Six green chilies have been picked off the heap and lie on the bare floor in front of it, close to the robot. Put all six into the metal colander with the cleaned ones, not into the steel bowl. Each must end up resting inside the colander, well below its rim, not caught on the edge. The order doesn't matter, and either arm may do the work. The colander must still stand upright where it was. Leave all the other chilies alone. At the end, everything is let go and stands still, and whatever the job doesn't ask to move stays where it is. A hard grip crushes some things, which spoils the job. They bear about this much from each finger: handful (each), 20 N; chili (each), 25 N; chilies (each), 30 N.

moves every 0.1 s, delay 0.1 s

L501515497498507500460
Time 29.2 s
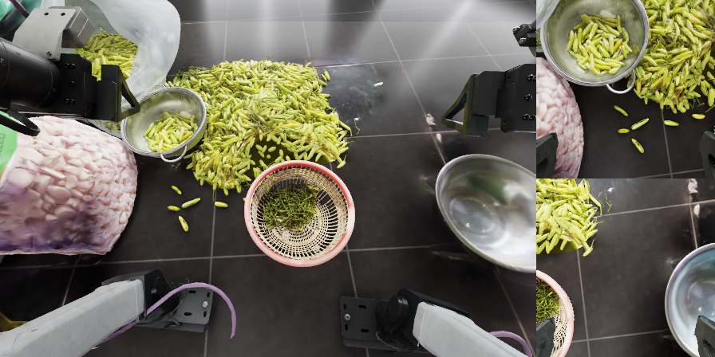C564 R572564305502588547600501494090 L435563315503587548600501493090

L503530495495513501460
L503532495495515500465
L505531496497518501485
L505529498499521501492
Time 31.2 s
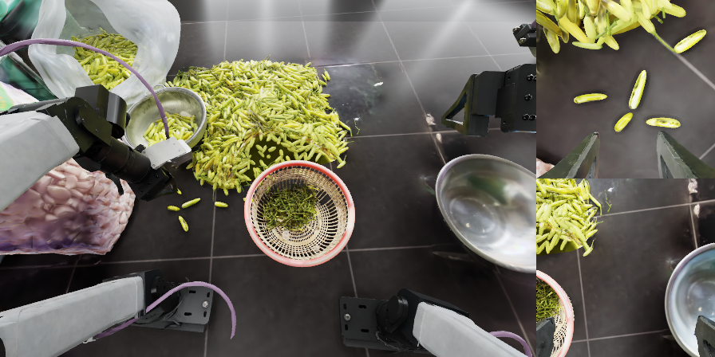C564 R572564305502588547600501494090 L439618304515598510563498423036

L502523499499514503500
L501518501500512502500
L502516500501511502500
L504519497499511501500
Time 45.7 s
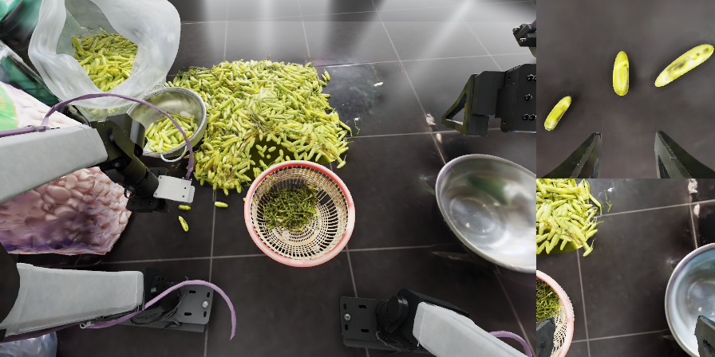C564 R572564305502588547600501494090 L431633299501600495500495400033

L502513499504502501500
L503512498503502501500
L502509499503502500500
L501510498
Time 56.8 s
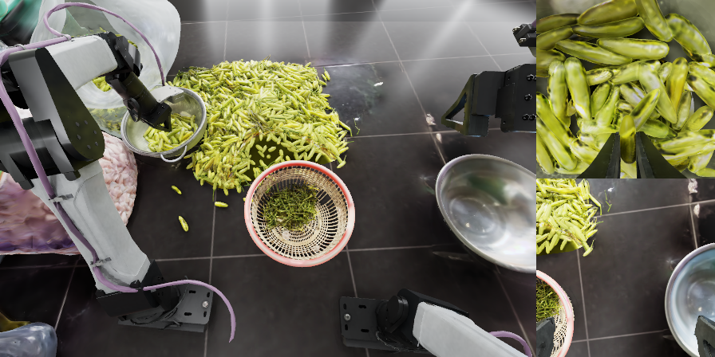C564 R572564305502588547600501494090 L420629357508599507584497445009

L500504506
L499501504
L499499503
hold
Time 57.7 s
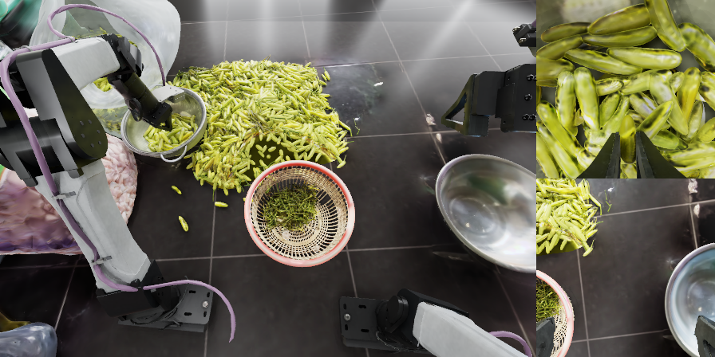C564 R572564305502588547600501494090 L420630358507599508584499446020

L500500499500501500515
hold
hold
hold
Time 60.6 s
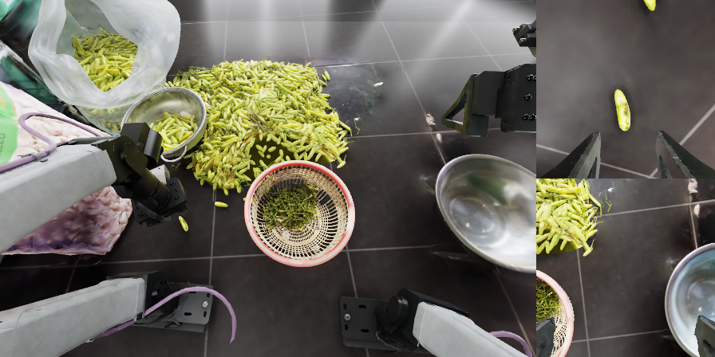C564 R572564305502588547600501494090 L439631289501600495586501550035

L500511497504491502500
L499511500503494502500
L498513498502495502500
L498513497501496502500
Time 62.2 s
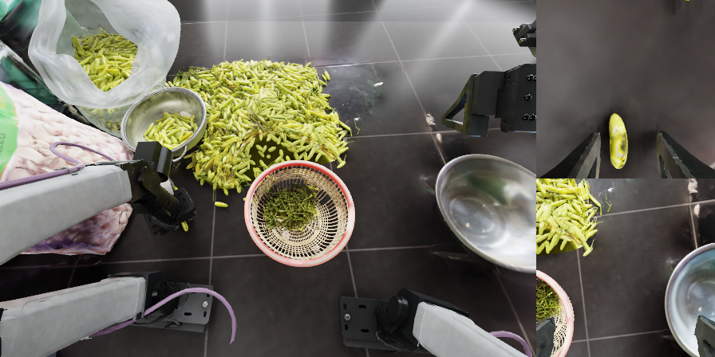C564 R572564305502588547600501494090 L440640289500600499582500557035

L498501496
hold
hold
hold
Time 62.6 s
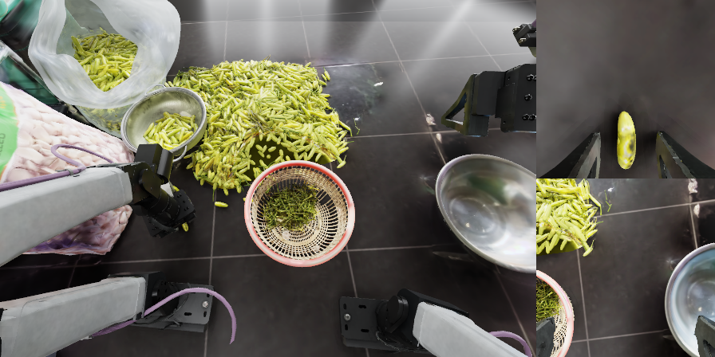C564 R572564305502588547600501494090 L439640288499600498582502558035

hold
L500499500501500499473
L500499500501500499473
L501499500501500499486
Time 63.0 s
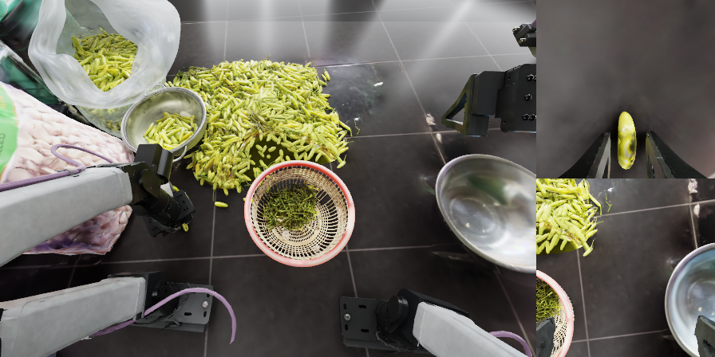C564 R572564305502588547600501494090 L439640288499600498582502558010

hold
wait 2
L497494504500502500500
L492489507501505500500
L481474518502510501500
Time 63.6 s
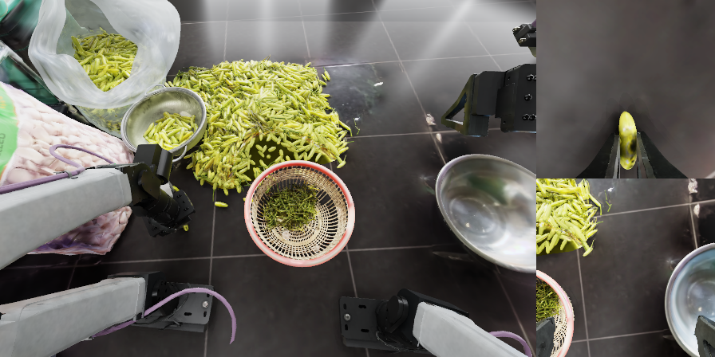C564 R572564305502588547600501494090 L439640287499600498582502557010

L471460530504515501500
L477466527504513501500
L488480514502511500500
L498495497497508500500
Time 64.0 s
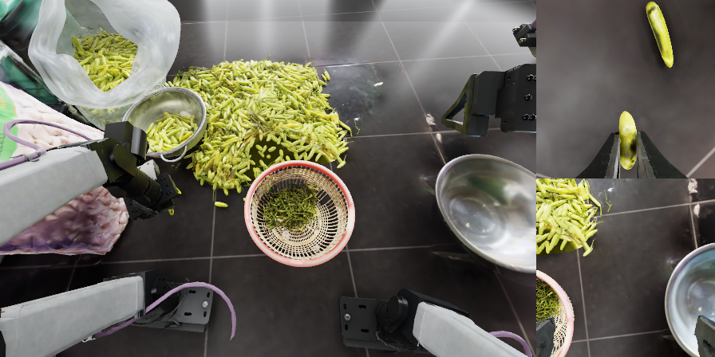C564 R572564305502588547600501494090 L432630297499600505587499549010

L499498495497505500500
L498498498
L498498501
L498498502
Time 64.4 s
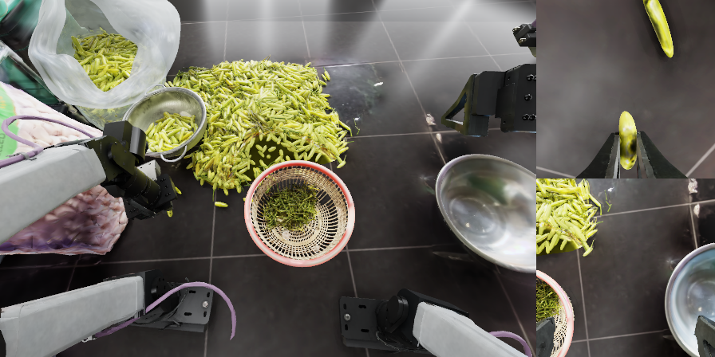C564 R572564305502588547600501494090 L432630295499600502589500546010

L499498503
L499498503
L499498504
L499498503
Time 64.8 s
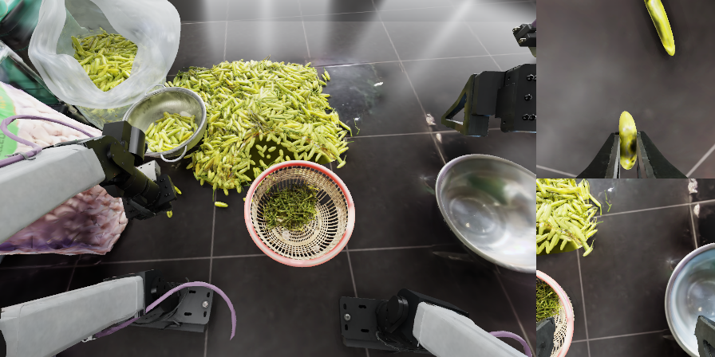C564 R572564305502588547600501494090 L432630295499600502589500545010

L500499502
hold
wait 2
L489486513501505500500
L478471526502511500500
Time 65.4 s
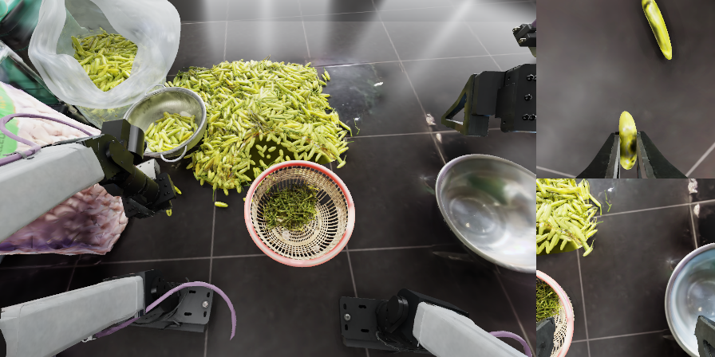C564 R572564305502588547600501494090 L431629295499600502589500545010

L471461541503516501500
L472461544502521501500
L480472536498522500500
L485481529496521499500
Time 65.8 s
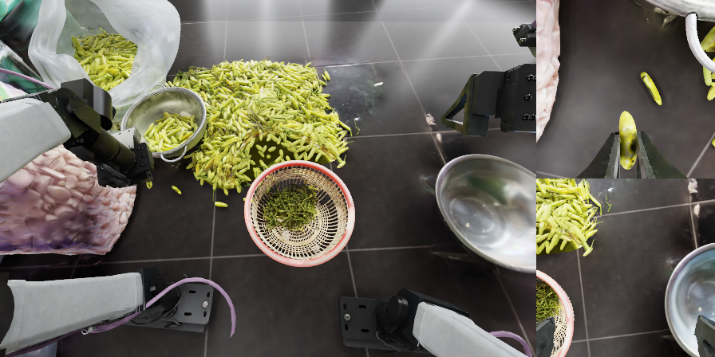C564 R572564305502588547600501494090 L420614313496599510595500532010

L490487526496519499500
L493491529497518499500
L495493534498518499500
L496495537498518498500
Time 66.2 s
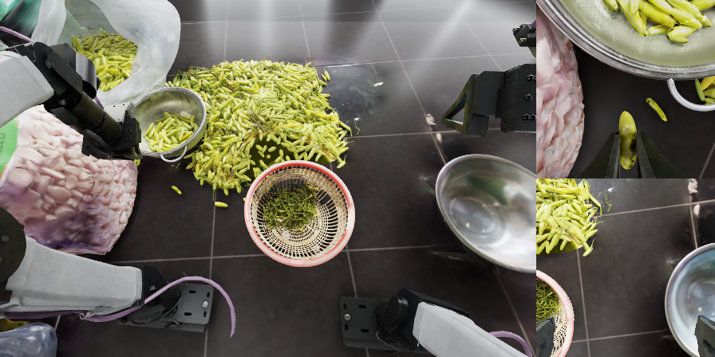C564 R572564305502588547600501494090 L416609324497600509599502516010

L500502539498518498500
L505507540499518498500
L508511540499518498500
L513517540499518498500
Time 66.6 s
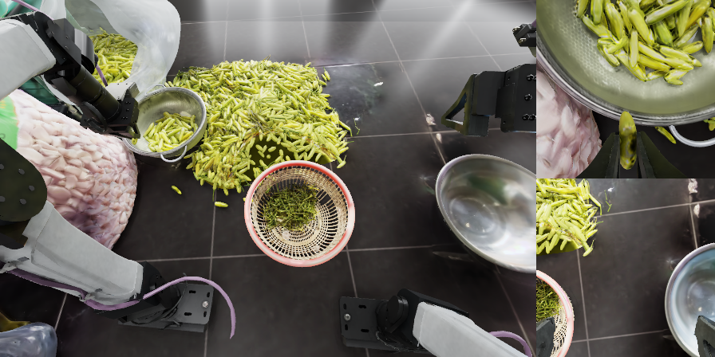C564 R572564305502588547600501494090 L414609338498599510600502501010

L515521540499518498500
L517525539499518498500
L518529537499517498500
L519531535500517498500
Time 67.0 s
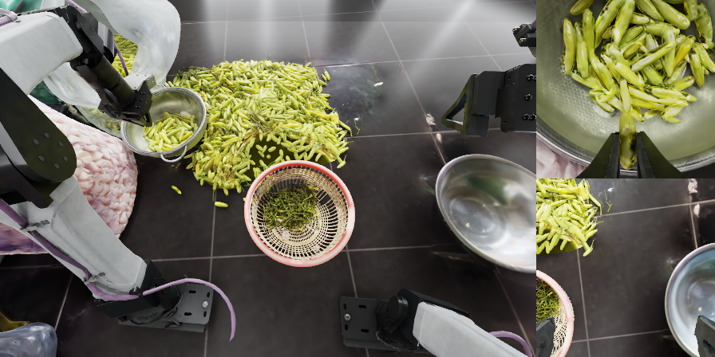C564 R572564305502588547600501494090 L417615350500600510599502485010

L519531532500516498500
L515524525501512498500
L513522523501510498500
L512520520501509498500
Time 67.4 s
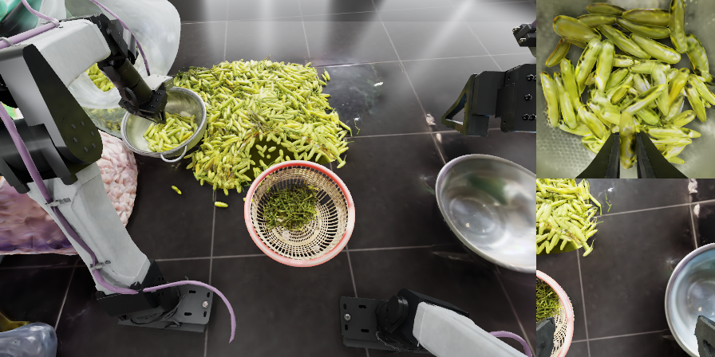C564 R572564305502588547600501494090 L420622357501600508596501473010

L513520520501509498500
L514521516501508498500
L514520514500507498500
L512517513501506498500
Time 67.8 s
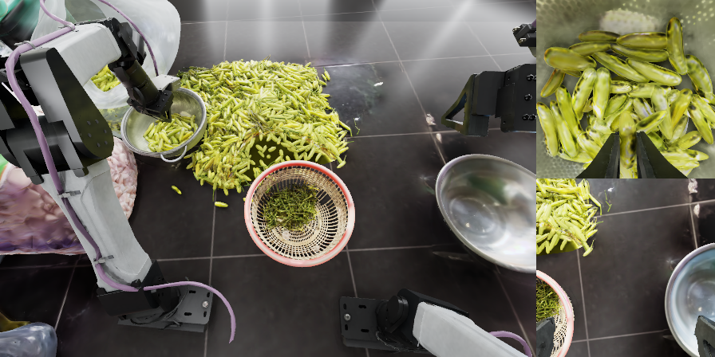C564 R572564305502588547600501494090 L422625361502600508595501467010

L510516513501506498500
L510515511501505498500
L511515511500505498500
L512516511500505498500
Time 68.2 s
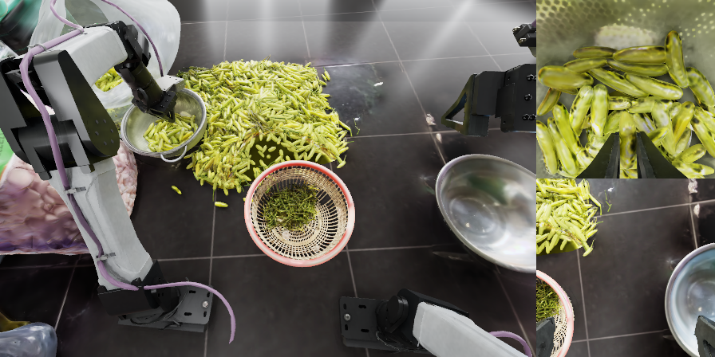C564 R572564305502588547600501494090 L422627364502600509593501464010

L511514508500504498500
L510513504500504498500
L509511503500503498500
L508510503500502498500
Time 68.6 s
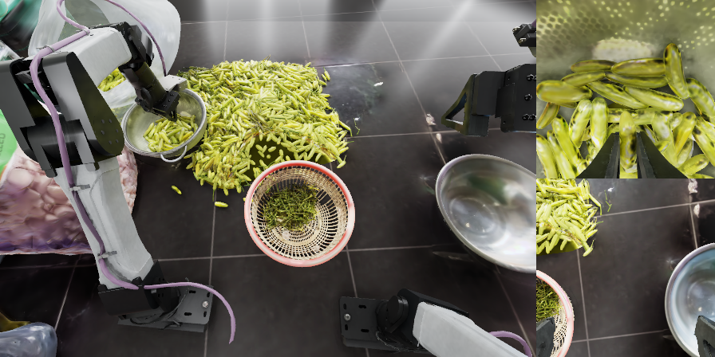C564 R572564305502588547600501494090 L423628365502600509593502463010

L508510503500502498500
L508510503500502498500
L508510502499502498500
L506510500
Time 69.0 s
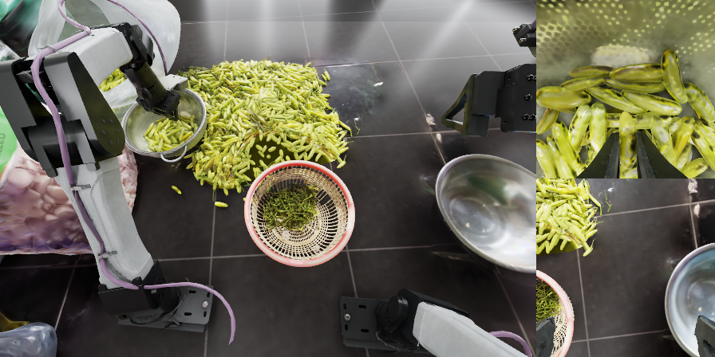C564 R572564305502588547600501494090 L424629366503599510592501461010

L503507499
hold
hold
hold
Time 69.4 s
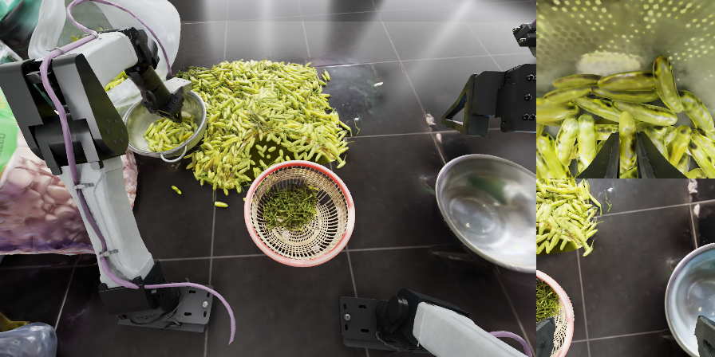C564 R572564305502588547600501494090 L425631366504600509592499461010

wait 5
L499499500500500500520
L500499500500500500520
L500499500500500500512
hold
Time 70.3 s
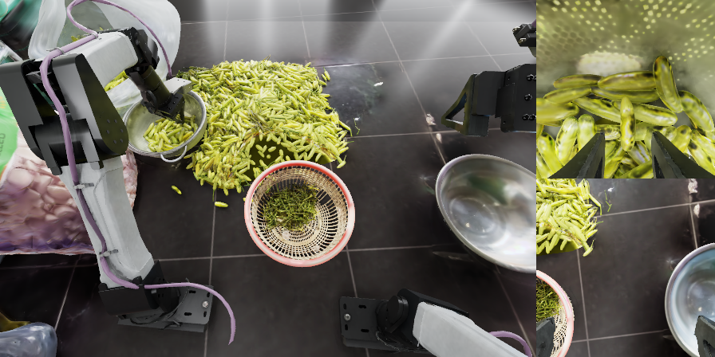C564 R572564305502588547600501494090 L425631366504600509592499461029

hold
hold
L511482489502508499500
L521464478503516498500
L529450466505523497500
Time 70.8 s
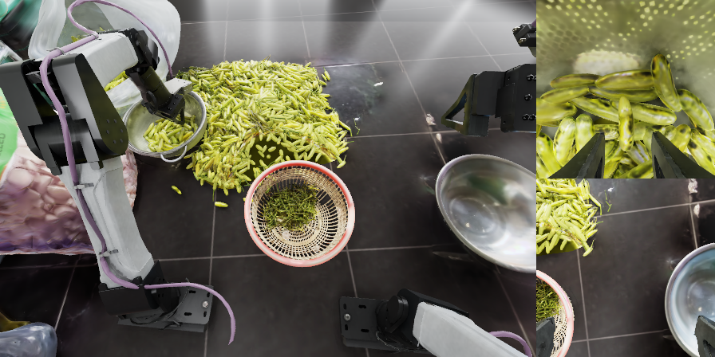C564 R572564305502588547600501494090 L427632363506600506590498457029

L534436466509527496500
L532441466510526495500
L528456465508524495500
L524472465504521496500
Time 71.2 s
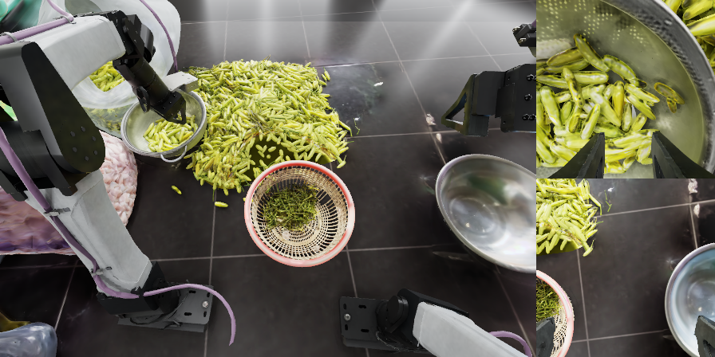C564 R572564305502588547600501494090 L436614353512598513576499436029

L522481463503520496500
L523482461503521496500
L521481461504520496500
L521483462506520495500
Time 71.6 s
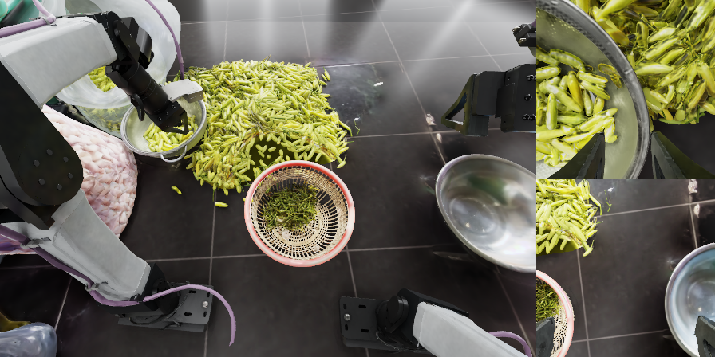C564 R572564305502588547600501494090 L442611340517598509563496422029

L521487460506520495500
L520492459505520495500
L519497461505520495500
L518501462506520494500
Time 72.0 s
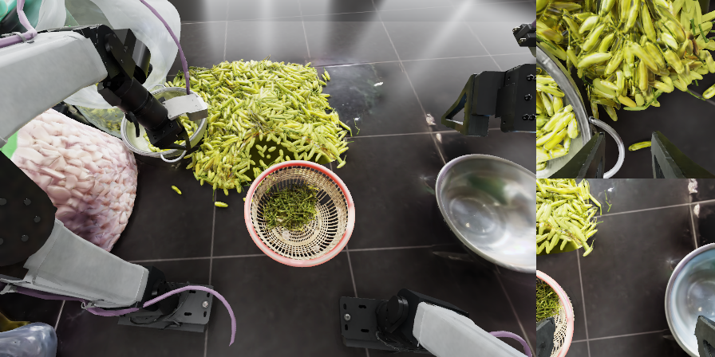C564 R572564305502588547600501494090 L447609327523597507547496412029

L518504462506520494500
L518509464506520494500
L518512466506520494500
L517515468505520494500
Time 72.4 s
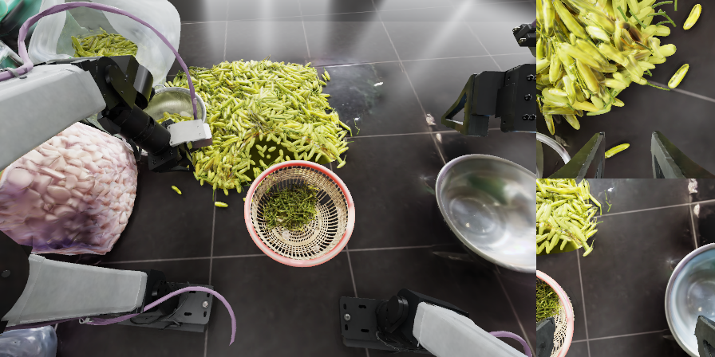C564 R572564305502588547600501494090 L452613314528596504530495405029

L516520471505520494500
L516523475505520494500
L516524478505519494500
L513516487505515495500
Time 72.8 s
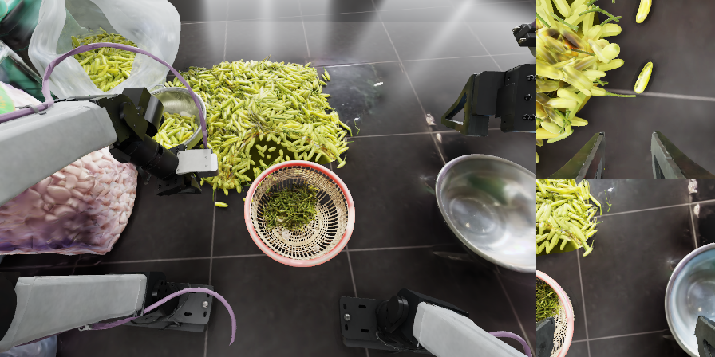C564 R572564305502588547600501494090 L455622303533594498511494401029

L512513496506513496500
L511513501506511496500
L511516499504510497500
L509517497501508497500
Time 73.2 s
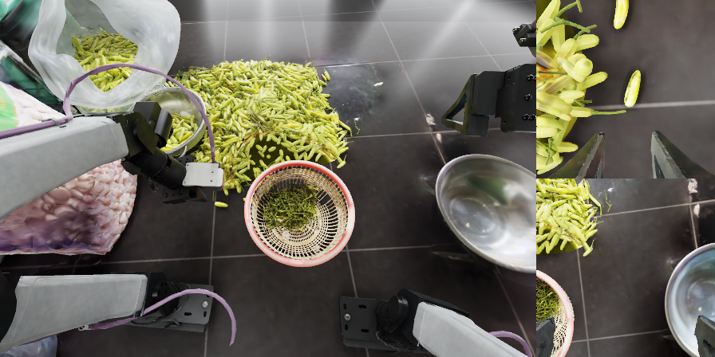C564 R572564305502588547600501494090 L458626302534594498499498400029

L508515497500507497500
L507512497501506497500
L508511496500505497500
L508510495500505497500
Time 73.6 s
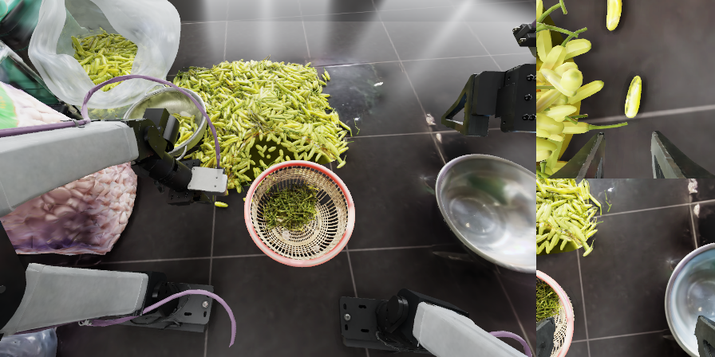C564 R572564305502588547600501494090 L459630302535594497493499400029

L507510495500505497500
L506509495499504498500
L506506494499503498500
L505504495499502498500
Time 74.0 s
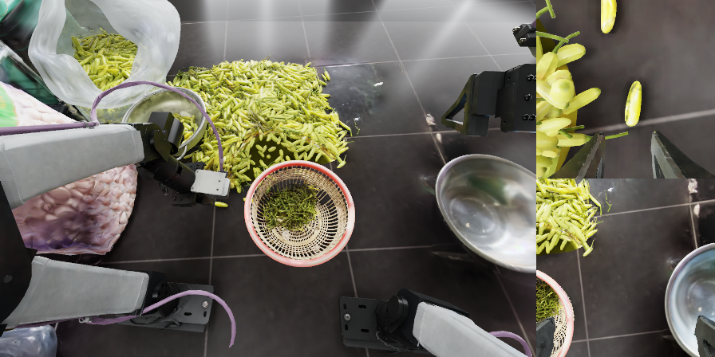C564 R572564305502588547600501494090 L460633302535594496490499401029

L504502495
L504502494
L503502494
L503502493
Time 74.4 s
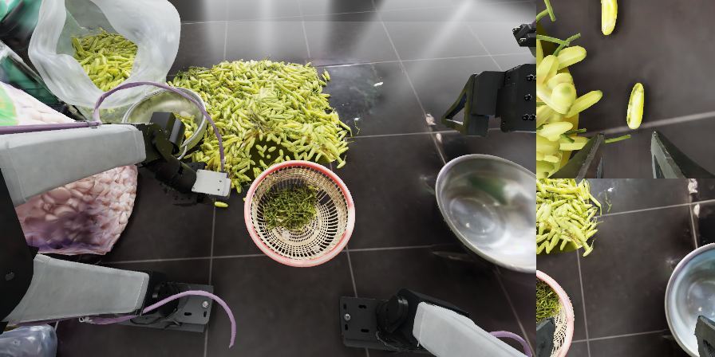C564 R572564305502588547600501494090 L460633303535594496489500401029

L503502494
L503501496
L502500499
hold
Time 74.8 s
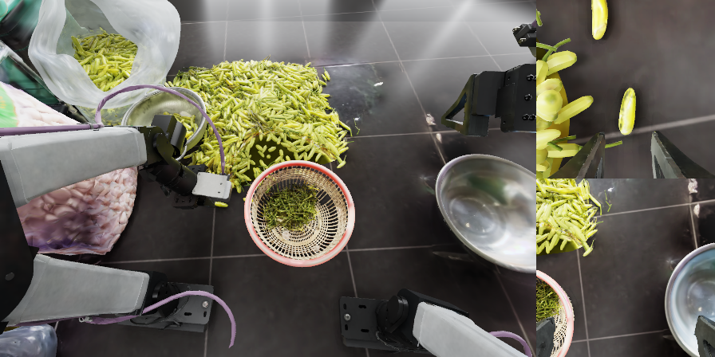C564 R572564305502588547600501494090 L461633301536593494488499401029

hold
hold
L502505500
L504509500
L505512499
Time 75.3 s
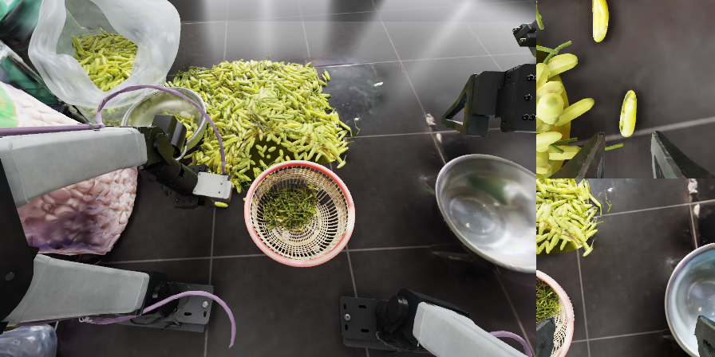C564 R572564305502588547600501494090 L462634301537593495488499401029

L505512500
L503507502
L502506503
L502507502
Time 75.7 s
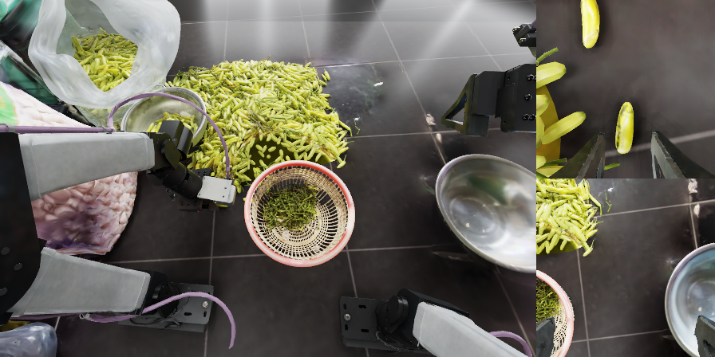C564 R572564305502588547600501494090 L463637301536593494486499401029

L503509500
L503509500
L502506501
L501503502
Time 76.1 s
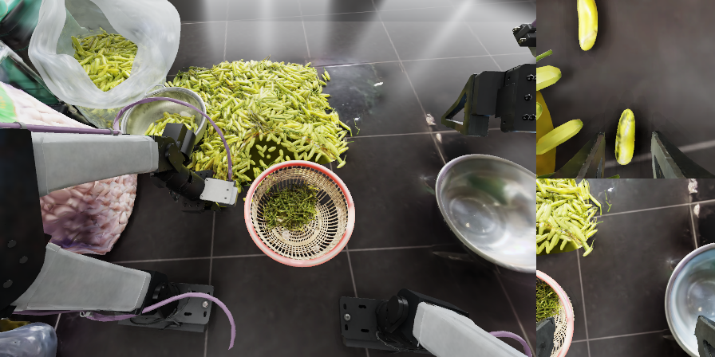C564 R572564305502588547600501494090 L464639300536593494486499401029

L501502501
hold
hold
hold
